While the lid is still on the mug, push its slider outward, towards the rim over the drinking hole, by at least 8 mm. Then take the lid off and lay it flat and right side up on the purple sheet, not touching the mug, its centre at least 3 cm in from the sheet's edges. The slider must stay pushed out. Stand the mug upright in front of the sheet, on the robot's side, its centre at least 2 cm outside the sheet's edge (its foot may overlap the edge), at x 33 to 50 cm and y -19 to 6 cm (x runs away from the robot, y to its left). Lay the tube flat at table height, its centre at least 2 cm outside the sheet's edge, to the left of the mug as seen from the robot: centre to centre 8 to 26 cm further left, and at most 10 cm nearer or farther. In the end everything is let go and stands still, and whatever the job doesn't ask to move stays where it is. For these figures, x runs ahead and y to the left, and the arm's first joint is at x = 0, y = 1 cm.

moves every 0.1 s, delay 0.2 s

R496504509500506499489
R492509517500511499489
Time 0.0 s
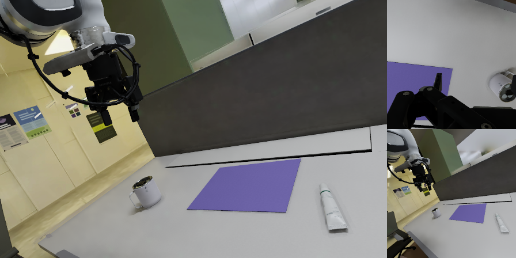C512 R448512384482598505411482541088e395410285

R484518534499519498478
R477526549499525497487
R470533562499530497477
R466538570498534497486
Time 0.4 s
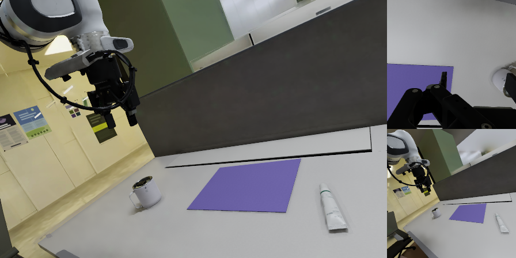C512 R446514389484599506415483551072e396410287

R466539573498537498477
R468539576497539498484
R472540577496541497476
R474541578496542497482
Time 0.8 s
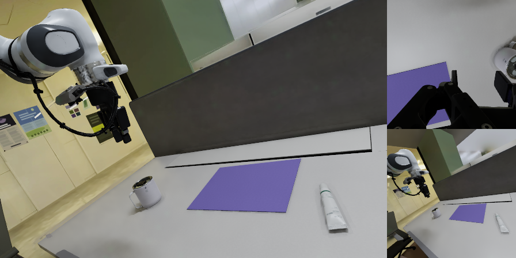C512 R434524406490599508436487576050e399410299

R474545578496542498479
R474548578496542498488
R475552576495541499477
R476556574496540499486
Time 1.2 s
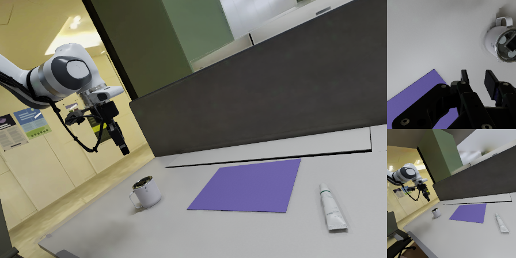C512 R423536426497600507471493595024e404415318

R482554564496537499483
R488550554495534499491
R495539541495529499495
R499529531495525499500
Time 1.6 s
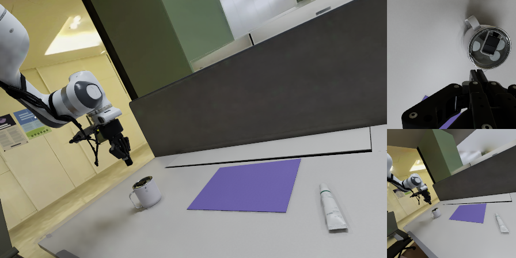C512 R413551444498600504509496600003e408425338

R503515520496517498500
R504506512497510498500
R504500506498505498500
R504497502498503498500
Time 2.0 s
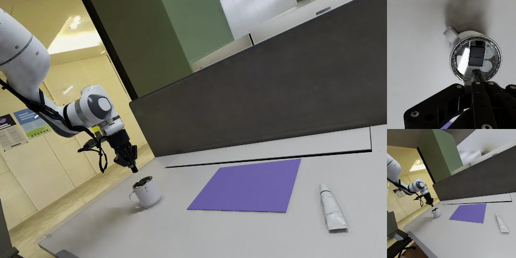C512 R411561452498600501531499595000e407434349

R504497500498502498500
R503497500498502498500
R503498500
hold
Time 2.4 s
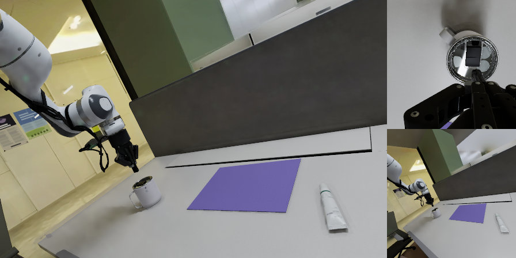C512 R412561453499600500534500594000e407435350

hold
hold
hold
hold
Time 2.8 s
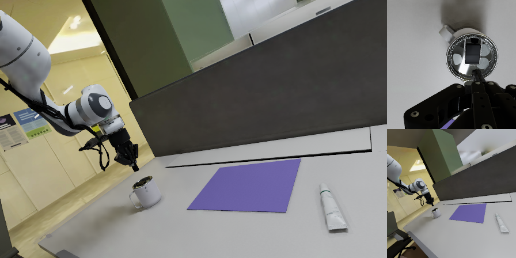C512 R412560453500600499535500594000e407435350

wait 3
R499509501
R499516502500498501500
R499520503
R500521505
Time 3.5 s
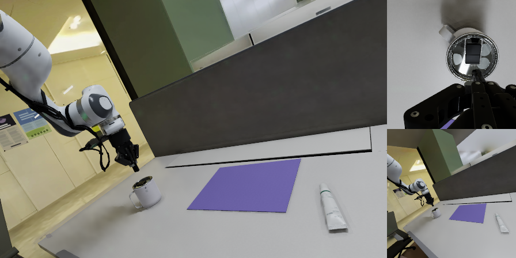C512 R412561453500600499535501594000e407436351

R500519506
R500515507503498500500
R500513506503498500500
R500510506503498500500
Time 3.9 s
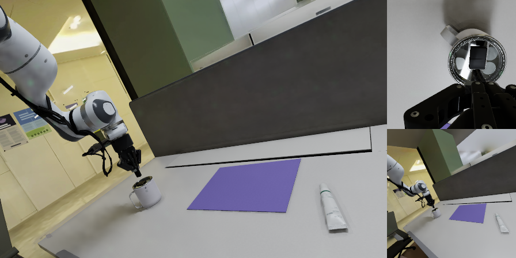C512 R412567452500600497534503594000e407439353

R500509505503499500500
R501510505503499500500
R501508505503499500500
R501507505503499500500
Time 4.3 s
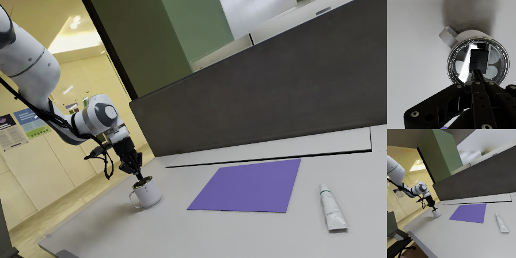C512 R412570453500600497534503594000e407440354

R500504505503499500500
R500502505503499500500
R500501505
R500501505
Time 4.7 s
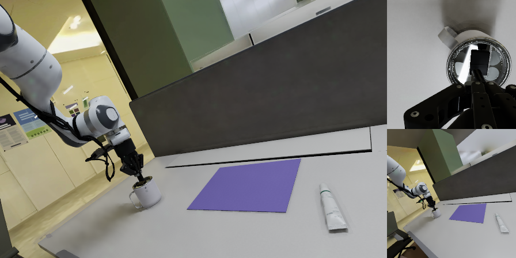C512 R412572453500600497534502594000e407441355

R500501503
hold
hold
hold
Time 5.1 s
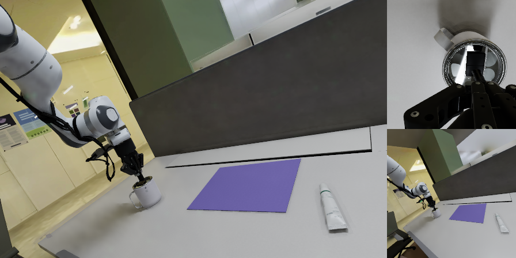C512 R412572454500600500534500594000e407441355

R500500498
R500500498
R500500498
R500500498
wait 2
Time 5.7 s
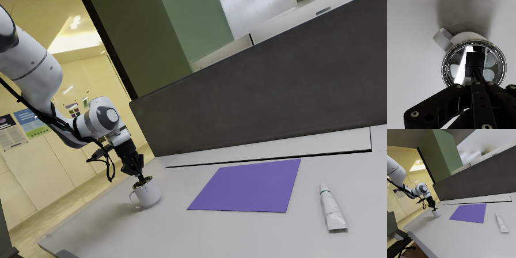C512 R412572454500600500533500594000e407441355

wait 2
R500501500
R499504500
R499507499
R499509497
R499511496
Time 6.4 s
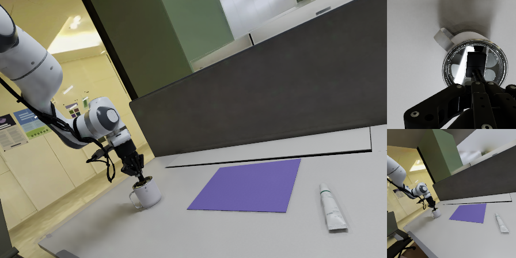C512 R412572454500600500533500594000e407441355

R499513496
R499510497
R499509498
R499509498
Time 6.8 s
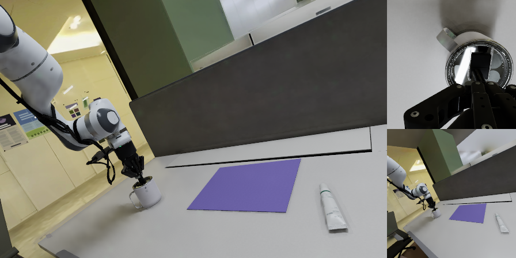C512 R412574453500600500533500594000e407441355

R498509498
R497509499
R495509499
R494509500
R492509501
R491509501
R490509501
R490509501
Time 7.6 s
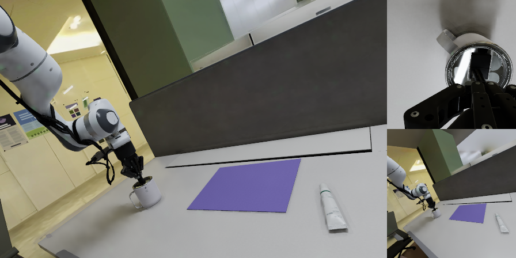C512 R411574453500600501532499595000e407441355

R490509502
R490510502
R490510503
R490510503
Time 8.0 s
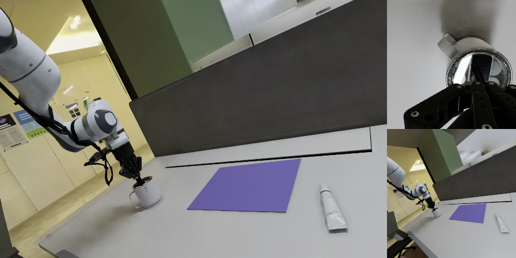C512 R409574453500600501531499595000e406441356

R490510504
R491510504499503500500
R493510504499503500500
R499503505499503500500
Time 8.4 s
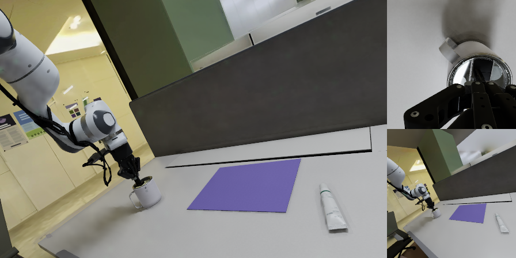C512 R408574454500600501530499595000e405441356

R504497507499504501500
R505492506499504501514
R506488505499504501510
R505490502498503501539
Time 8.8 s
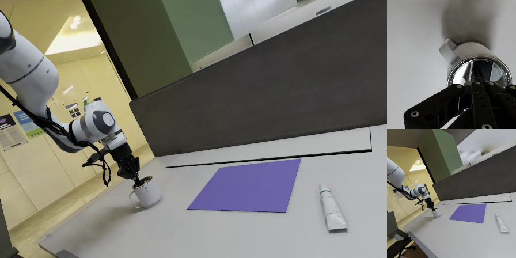C512 R407573454501600501530499595002e405441356

R505492499498503501530
R504496497497503501529
R504500496497503501520
R502503496497502502511
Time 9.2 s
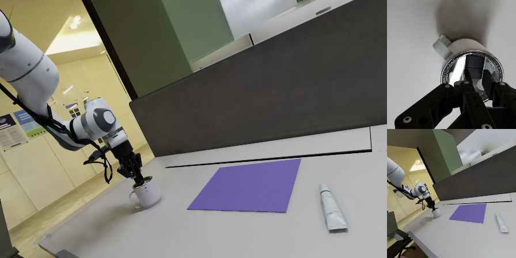C512 R409572455501600502531497595027e405441356

R501506496497502502500
R500509496497502502500
R499508497497502502500
R499509498498502502500
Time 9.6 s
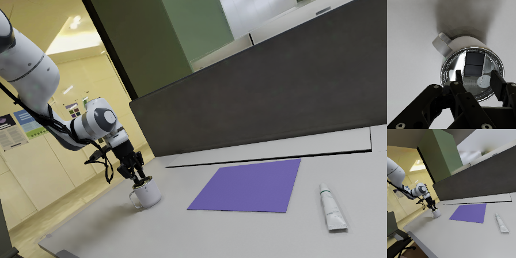C512 R410572455501600502531498595042e405441356

R499509500498502502500
R500507501498502502500
R500506501
R500504502
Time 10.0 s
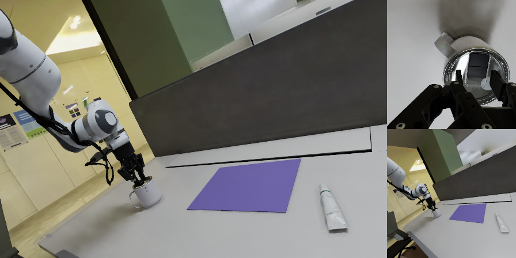C512 R410574454501600501531499595042e405442356

R500503503
R499502503
R499502503
R499502503
R499502502
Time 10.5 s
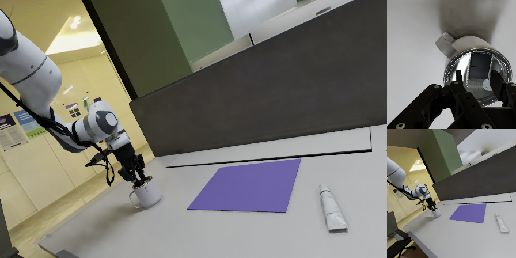C512 R410575454501600500531499595042e405442356

R498501501
R497500500
R497500500
R498499500
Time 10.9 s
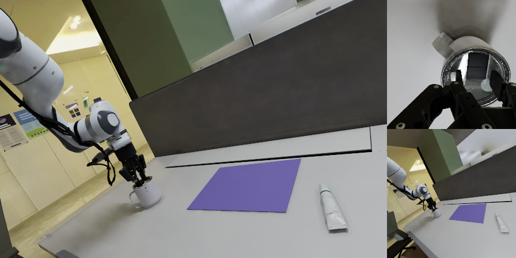C512 R411576455500600500533500594042e406443357

hold
hold
hold
hold
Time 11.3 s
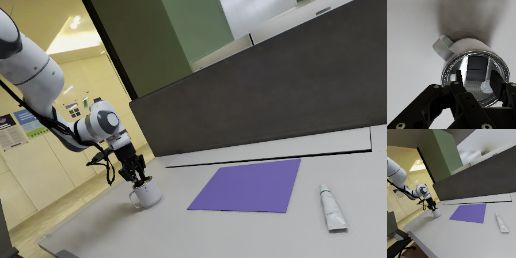C512 R410575455500600499533501594042e406444357

R501501499500500499495
R501503499500500499495
R501502499500500499460
R501501499500500499464
R501501499500500499466
R501501499501500499472
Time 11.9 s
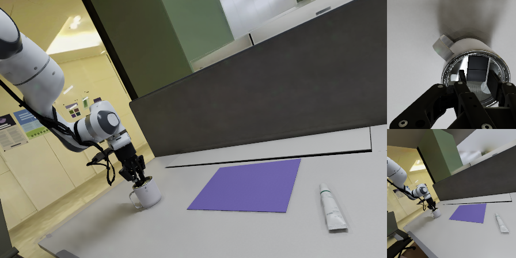C512 R410576455500600499533501594032e406444357

R501496498501500499472
R500491496501500499472
R500482496
R500473495
R500467497
R500465498
R499473496
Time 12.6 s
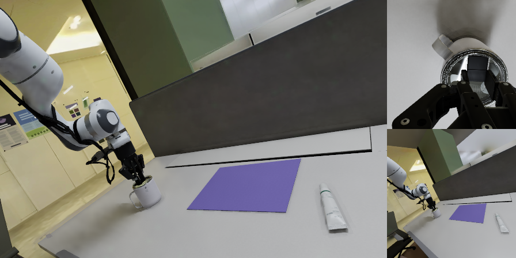C512 R410573455500600500533500594029e406443357

R499482495
R498490494
R498495494
R498495494
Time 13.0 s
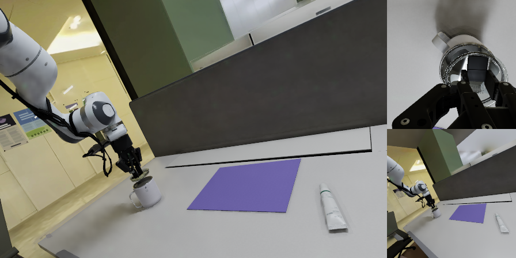C512 R410567456500600500533500594029e406440354

R498495494
R498495494
R498495495
R499496497
R499498498
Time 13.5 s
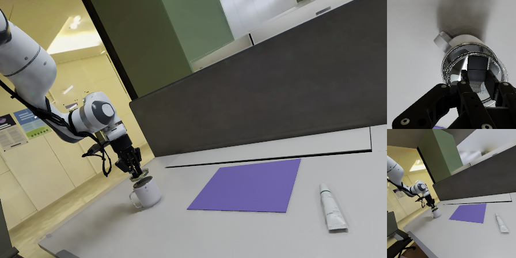C512 R410566455500600500533500594029e406439354

hold
hold
R501501501
R502501502
